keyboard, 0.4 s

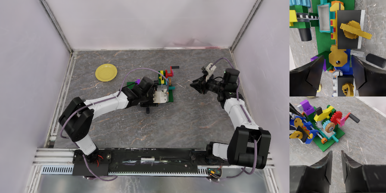R 229 777 502, -72 30 62, 66 1 75, 21. L -5 864 479, 48 76 44, 2 49 -87, 61. Camera 962, -3 88 48, 100 3 0

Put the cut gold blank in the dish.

R> x1
